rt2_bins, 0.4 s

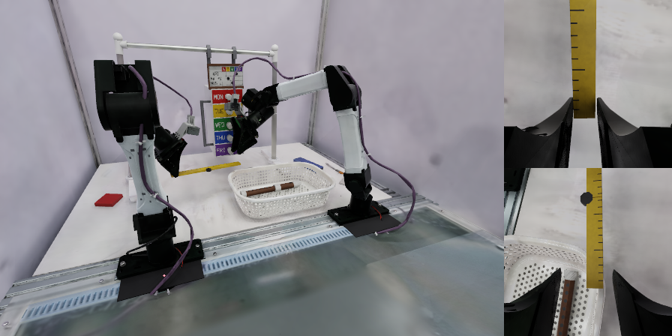R 280 29 177, -23 84 -50, 97 16 -18, 51. L 243 245 138, 8 -54 -84, -98 -17 2, 21. Camera -499 243 456, 86 -30 -40, -33 -94 0

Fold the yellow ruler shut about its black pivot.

0 128 128 128 128 128 128 107 128 128 128 128 128 128 255
